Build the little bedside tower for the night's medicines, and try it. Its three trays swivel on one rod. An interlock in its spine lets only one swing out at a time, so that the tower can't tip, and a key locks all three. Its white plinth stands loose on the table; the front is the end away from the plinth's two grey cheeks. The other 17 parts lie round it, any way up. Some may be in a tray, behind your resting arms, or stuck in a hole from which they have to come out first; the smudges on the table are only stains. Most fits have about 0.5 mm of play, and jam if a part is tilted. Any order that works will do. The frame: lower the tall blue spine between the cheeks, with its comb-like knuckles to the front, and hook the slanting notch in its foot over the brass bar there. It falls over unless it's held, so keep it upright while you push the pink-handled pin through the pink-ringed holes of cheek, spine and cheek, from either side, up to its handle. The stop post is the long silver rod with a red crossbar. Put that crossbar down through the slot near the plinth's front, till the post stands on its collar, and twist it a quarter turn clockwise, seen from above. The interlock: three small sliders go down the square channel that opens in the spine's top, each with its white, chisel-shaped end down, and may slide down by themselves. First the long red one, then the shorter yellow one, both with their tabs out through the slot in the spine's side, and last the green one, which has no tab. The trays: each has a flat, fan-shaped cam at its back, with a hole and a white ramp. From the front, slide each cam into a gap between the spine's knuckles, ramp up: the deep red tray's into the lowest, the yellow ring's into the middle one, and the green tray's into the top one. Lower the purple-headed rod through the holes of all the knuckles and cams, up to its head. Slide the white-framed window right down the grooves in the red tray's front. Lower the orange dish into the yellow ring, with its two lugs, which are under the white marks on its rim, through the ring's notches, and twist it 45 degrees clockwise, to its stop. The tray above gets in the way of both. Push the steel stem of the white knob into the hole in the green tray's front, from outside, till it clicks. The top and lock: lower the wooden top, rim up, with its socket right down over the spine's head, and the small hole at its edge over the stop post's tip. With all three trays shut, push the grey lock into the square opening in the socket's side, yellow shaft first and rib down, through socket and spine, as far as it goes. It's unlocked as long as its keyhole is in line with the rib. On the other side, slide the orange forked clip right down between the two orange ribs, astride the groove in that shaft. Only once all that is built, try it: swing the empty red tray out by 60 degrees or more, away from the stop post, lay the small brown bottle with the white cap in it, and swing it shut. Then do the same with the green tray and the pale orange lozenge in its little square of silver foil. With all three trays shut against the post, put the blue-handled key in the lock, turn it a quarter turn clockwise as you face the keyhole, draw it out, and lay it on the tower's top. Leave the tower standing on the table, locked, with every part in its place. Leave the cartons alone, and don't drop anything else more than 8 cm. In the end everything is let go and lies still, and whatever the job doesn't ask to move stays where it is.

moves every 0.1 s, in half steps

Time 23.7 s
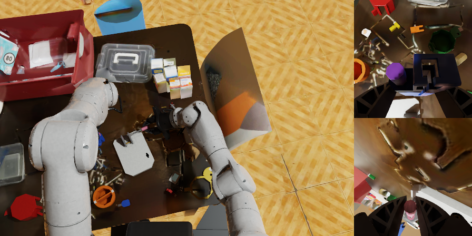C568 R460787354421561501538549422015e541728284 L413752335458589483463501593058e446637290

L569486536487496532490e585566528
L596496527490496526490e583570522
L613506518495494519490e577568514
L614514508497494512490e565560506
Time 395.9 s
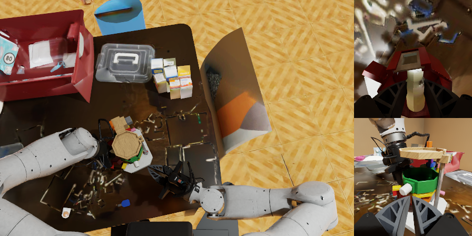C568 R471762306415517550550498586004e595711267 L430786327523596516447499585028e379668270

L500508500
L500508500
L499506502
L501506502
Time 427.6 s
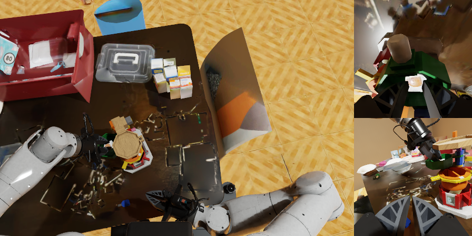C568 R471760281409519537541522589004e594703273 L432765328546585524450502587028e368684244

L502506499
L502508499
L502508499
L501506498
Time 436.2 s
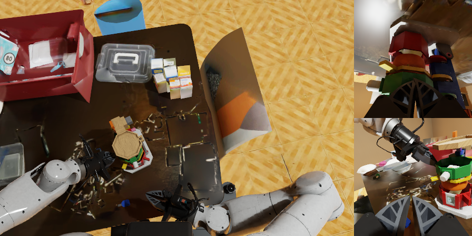C568 R471760281409519537541522589004e594703273 L440764318554571545436499577003e367673233

L508500494501498498500
L507500496
L505502495
hold
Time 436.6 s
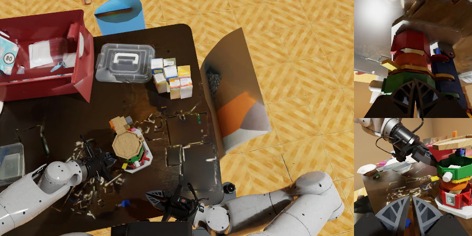C568 R471760281409519537541522589004e594703273 L441764318554571546435499576003e367672232

hold
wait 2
L491492495e502486494
L468470481e507448475
L443444465499502502500e518408451
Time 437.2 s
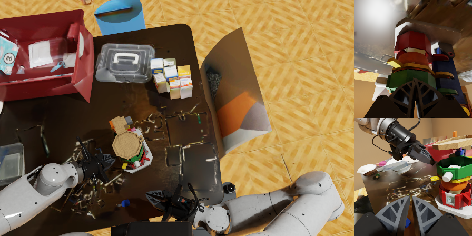C568 R471760281409519537541522589004e594703273 L438760314555570545436501577003e368667229

L429428459e531392434
L432428462501496504500e538402432
L451448474503496503500e533434449
L478476490e517472478
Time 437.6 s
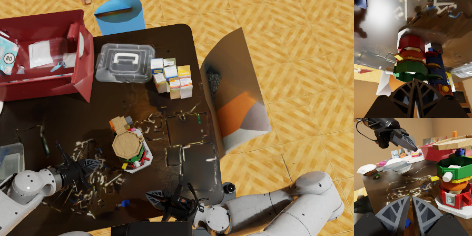C568 R471760281409519537541522589004e594703273 L428748308554571546436500577003e374651219

L492494500
hold
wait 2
R494496498506494500500e496498505
R475482493520480502500e486494519
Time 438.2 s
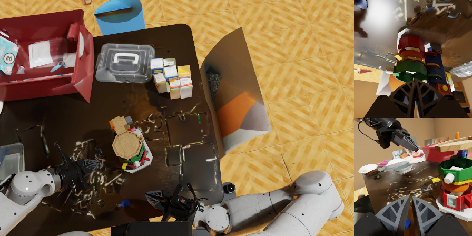C568 R469759280408518534537518591004e593703275 L428748308554571546436499576003e374650218

R454470485540462505500e470486539
R445468474559444506500e457478554
R446480462570432501500e445466563
R458502459579426493500e435456567
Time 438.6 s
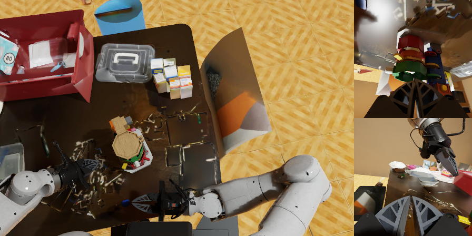C568 R459754273400508497495476597004e585698285 L428748308554571546436499576003e374650218

R473528463584422489500e429448565
R493552481584426482500e428444556
R509562505579432479500e431442545
R517562528569444478500e438446534
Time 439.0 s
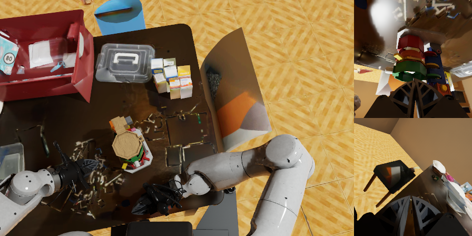C568 R459764269416535458446434553004e571687295 L428748308554571546436499576003e374650218

R516550538553460482500e452456524
R511530528532476488500e469472514
R505512512512490495500e488488505
R503502503
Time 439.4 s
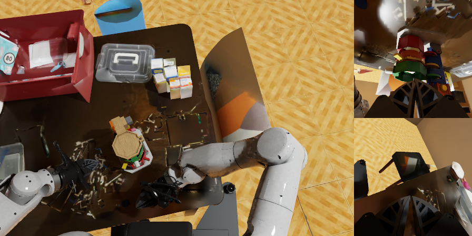C568 R460769274426549455435430531004e566682298 L428748308554571546436499576003e374650218

hold
hold
hold
R501502498502498501500e500500500
R502506492506492500500e495500503
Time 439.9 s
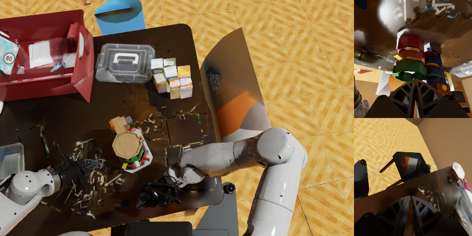C568 R461770273426550454435430529004e565682298 L428748308554571546436499576003e374650218

R505510483513484499500e488498505
R505516474517474499500e479498507
R507520469523468498500e474496509
R509524469528462497500e471496508
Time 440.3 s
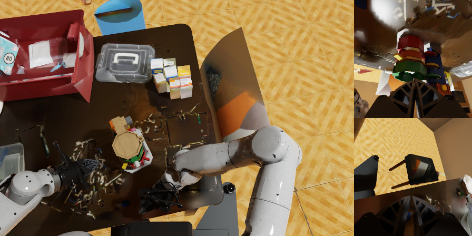C568 R463774268437558448430428505004e561681300 L428748308554571546436499576003e374650218

R513528470532458499500e464494509
R512530474535452500500e460494509
R514534481539448501500e456494508
R509534490543448502500e454492508
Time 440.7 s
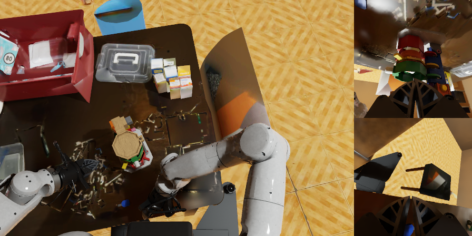C568 R466781264457573448436434461004e553680301 L428748308554571546436499576003e374650218

R508536502545446502500e452492507
R500532508546444505500e451492505
R493528517546446505500e449492502
R485524523548446507500e449492502
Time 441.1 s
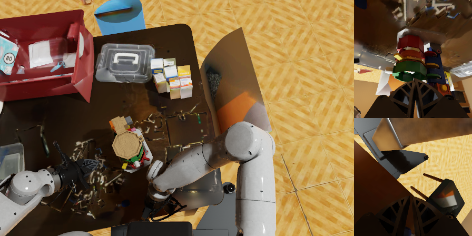C568 R466788267473589462463454419004e543678302 L428748308554571546436499576003e374650218

R476518526545448509500e450494500
R468510526545450511500e452494499
R459504528542454512500e455494498
R454498522538456511500e457494496
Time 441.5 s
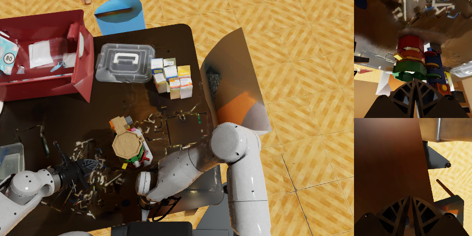C568 R460791274476596484498483402004e534677302 L428748308554571546436499576003e374650218

R453494518536460512500e460496495
R452492515532466513500e466494495
R458490509526470512500e471496494
R463488506522476510500e476498495
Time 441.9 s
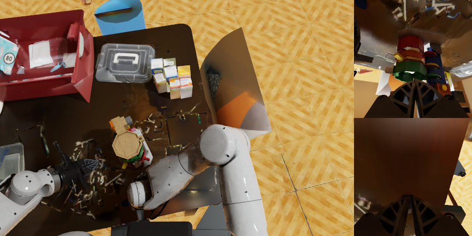C568 R451789278470595499522506403004e528676301 L428748308554571546436499576003e374650218

R470490502515484506500e482498497
R482494497507490504500e488500497
R492496500503494503500e496500499
hold
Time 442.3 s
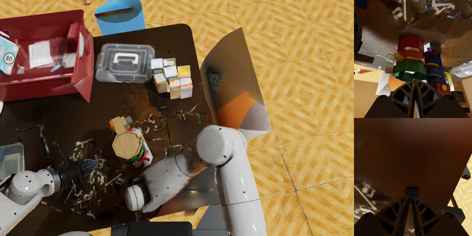C568 R448788278467594502528512405004e526676301 L428748308554571546436499576003e374650218

hold
hold
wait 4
R496512499500500500534
R492524500500500500534
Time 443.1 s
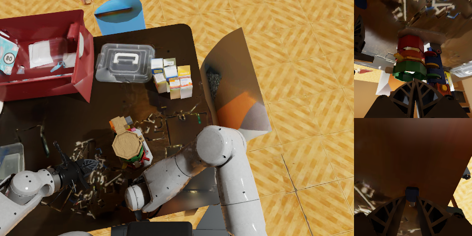C568 R448789278467594502528512405025e525677301 L428748308554571546436499576003e374650218

R492522498500500500521
R492520498
R490524499
R492520500e502532501
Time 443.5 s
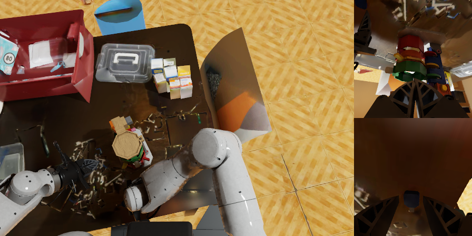C568 R446794278467594502528512405037e523680300 L428748308554571546436499576003e374650218

R494522498e504536499
R490524499
R494518500
R494512498
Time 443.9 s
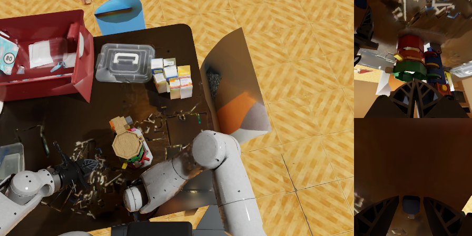C568 R445797278467594502528512405037e524685300 L428748308554571546436499576003e374650218

R496510499
R498506499500500500463e506518500
R498504499501500498463e508516500
R500502500499502498475
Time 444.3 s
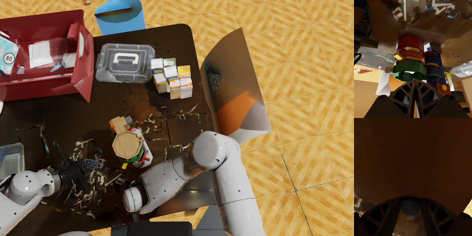C568 R444798278467594502528512405026e524687300 L428748308554571546436499576003e374650218

R500502500498502499475
R500502500500502500475
hold
hold
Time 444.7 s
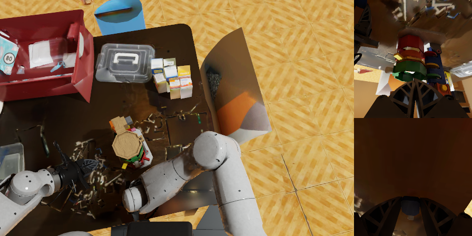C568 R444798278467594502528512405026e524687300 L428748308554571546436499576003e374650218

R502492499
R502482499
R498472501
R497470503
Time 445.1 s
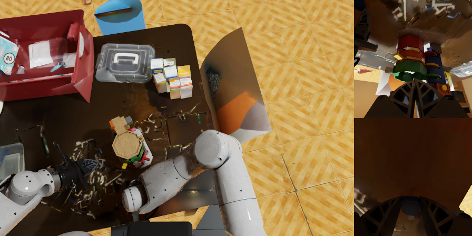C568 R445795278468595502528512405026e525685300 L428748308554571546436499576003e374650218

R498468501
R500468500
R498468499e513488504
R498468501e513488504
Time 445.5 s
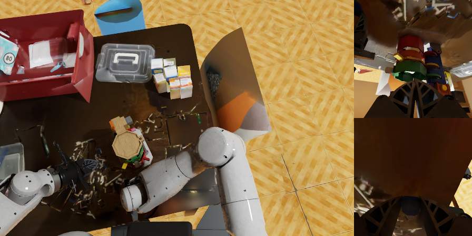C568 R445789278468595502528512405026e527682301 L428748308554571546436499576003e374650218

R498468501
R498474501
R498486499
R498496499
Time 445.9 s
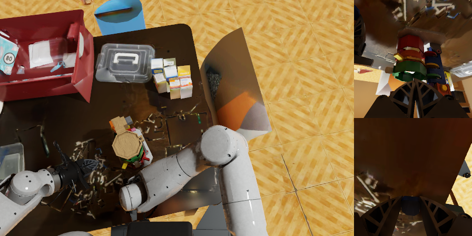C568 R445785278467594502528512405026e529680301 L428748308554571546436499576003e374650218

hold
hold
R515500515504500499490e510494501
R552506544515500500490e536482506
R601508576527500499490e569468507
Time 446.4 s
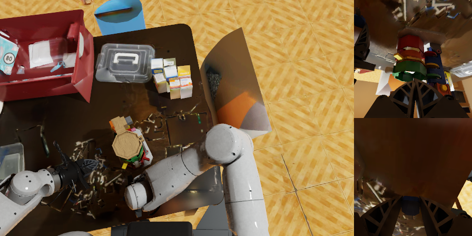C568 R451785284467594510528520406026e534678302 L428748308554571546436499576003e374650218

R638500585534500499490e597458503
R650484572533502501490e612452494
R641468546529504506490e615452485
R615458520522504510490e605458476
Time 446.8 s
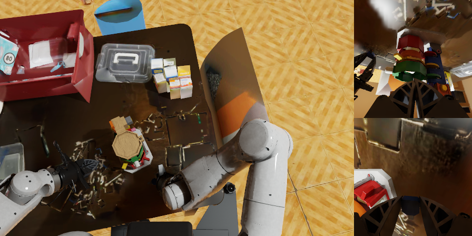C568 R478781297463587532526542413026e554669300 L428748308554571546436499576003e374650218

R585460501514504510490e584468474
R549472495507504506490e553480482
R520490495e521494491
R504498499
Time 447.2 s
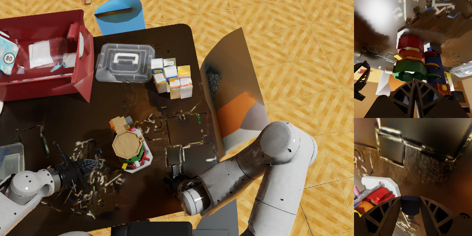C568 R487776297461585537522547415026e564665297 L428748308554571546436499576003e374650218

hold
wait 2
R497500512503500503490e500504500
R487500544515502506490e495512505
R477500587528502510490e487522509
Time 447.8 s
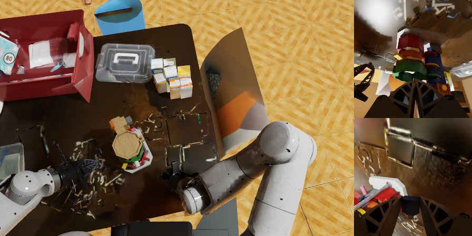C568 R485775304458580543520555419026e563667298 L428748308554571546436499576003e374650218

R467498617538500513490e480530511
R464490640548500516490e476538512
R460480649555498520490e473546513
R460470642559496519490e470552512
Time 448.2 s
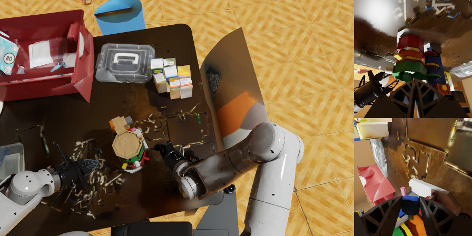C568 R477771332448552567512583445026e559675300 L428748308554571546436499576003e374650218

R461460628561494519490e468554510
R462452606561490519490e467554507
R464450583557486518490e468554503
R465452557553484517490e470550502
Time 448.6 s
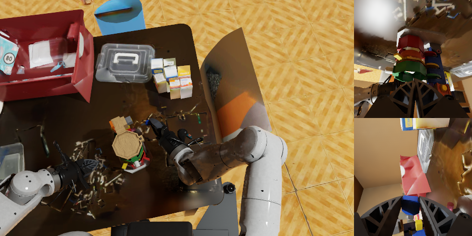C568 R469760352436511576500599486026e553685301 L428748308554571546436499576003e374650218

R471456535548484516490e473546499
R475466516538486513490e478540498
R483476508527490508490e482528497
R489488503515492504490e488516499
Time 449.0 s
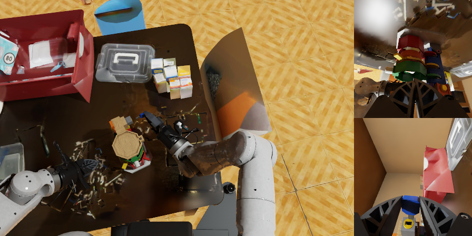C568 R464753356430487570492599510025e549692301 L428748308554571546436499576003e374650218

R494496500506496502490e494508498
hold
hold
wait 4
R495498496e494500500
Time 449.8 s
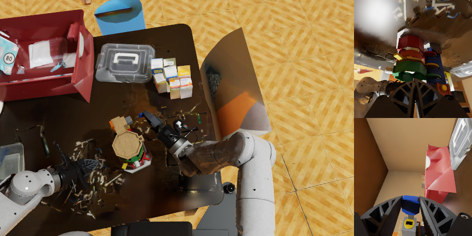C568 R464752356429486569492599511025e548693301 L428748308554571546436499576003e374650218

R484494491502502499490e487494502
R482492491e485492502
R490494493e491494502
hold
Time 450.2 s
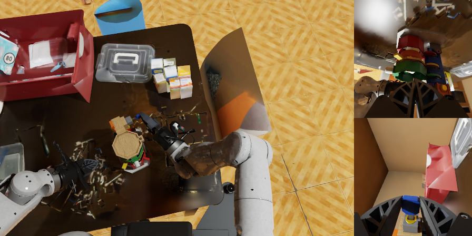C568 R461752354429486569492599512025e546692301 L428748308554571546436499576003e374650218

R503498503
R503498503
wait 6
R498502499
R498502499498502499490
R497502497
R495500496
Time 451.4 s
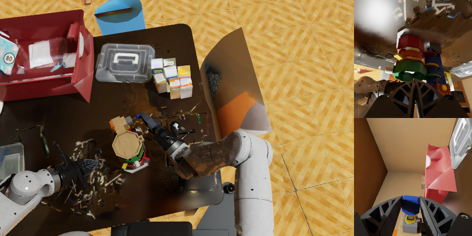C568 R461752354430486570493599512025e546692301 L428748308554571546436499576003e374650218

R494498498e516512496
R492500498e518514497
R498500499
R496500499
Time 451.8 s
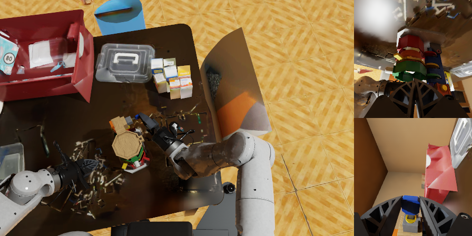C568 R460751354430486570493599512025e548694301 L428748308554571546436499576003e374650218

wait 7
R496500499
R495500496
R493500496
R493500496500502500490
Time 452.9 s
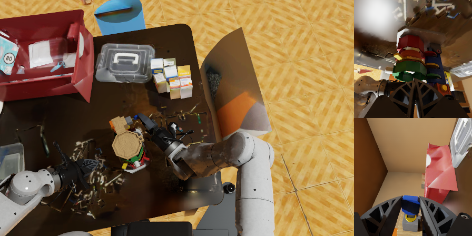C568 R459751353430486570493599512025e548694301 L428748308554571546436499576003e374650218

R493500496e507510496
R493500494e511512497
R499500498
R497500497
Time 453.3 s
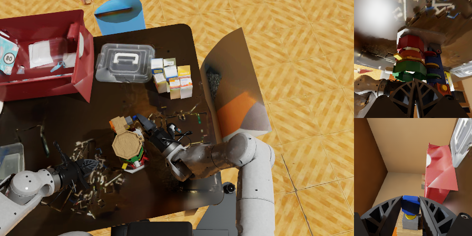C568 R458751352431486571493599513025e548696300 L428748308554571546436499576003e374650218

R497500497
R497500497
hold
hold
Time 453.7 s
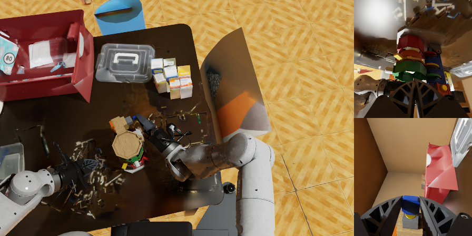C568 R458751352431486571493599512025e549695300 L428748308554571546436499576003e374650218

hold
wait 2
R500500500486502492490
R500500500471502485490
R502498499465500484490
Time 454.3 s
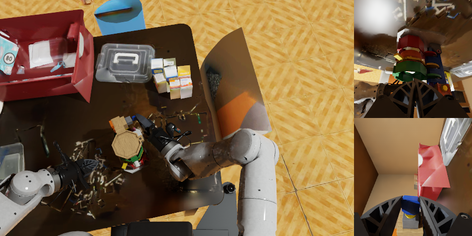C568 R457752352431501572500600499025e550688301 L428748308554571546436499576003e374650218

R502498499465498484490
R502496499465498484490
R502496499468500482490
R502496501468500482490
